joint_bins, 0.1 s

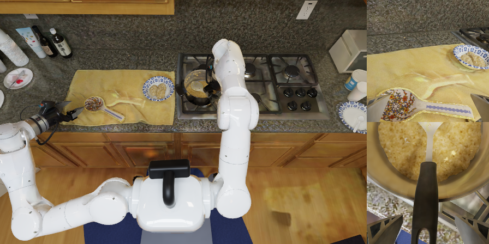R joints 49 -88 -93 -62 117 53 62, 527 -223 169, 6 4 -100, 48 -88 -1, 51. L joints 134 -19 -155 -87 -56 39 -60, 463 452 212, 77 -48 -41, -48 -87 13, 85. Camera -133 -28 1075, 48 -3 -87, -5 -100 1

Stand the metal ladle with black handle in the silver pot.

129 128 128 128 127 128 129 161 128 128 128 128 128 128 128 255
